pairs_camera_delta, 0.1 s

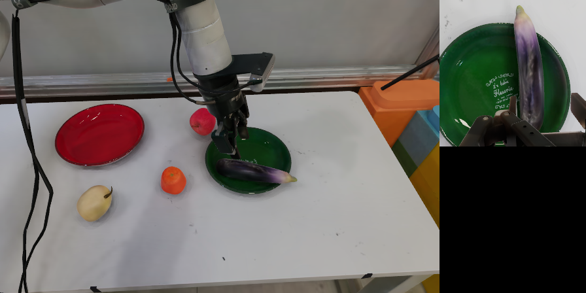R 46 -2 651, 29 71 64, -35 70 -62, 60. Camera 613, -1 -67 -74

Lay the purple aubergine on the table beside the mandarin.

position x=+7 y=+5 z=+4 rotation rx=+0.2 ry=-0.2 rz=+0.8 grip=+1
